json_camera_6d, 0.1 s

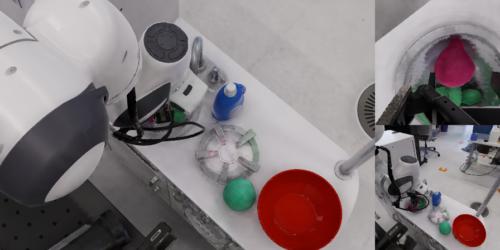R -72 -51 1094, -12 22 97, -20 -96 19, 72. Camera 1036, 0 -33 -94
{"arm": {"position": [-0.072, -0.051, 1.094], "rotation": [-0.973, 0.167, -0.161, -0.197, -0.961, 0.193], "gripper": 0.072}}

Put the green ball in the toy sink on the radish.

{"arm": {"position": [-0.068, -0.047, 1.012], "rotation": [-0.983, 0.109, -0.145, -0.140, -0.963, 0.231], "gripper": 0.072}}
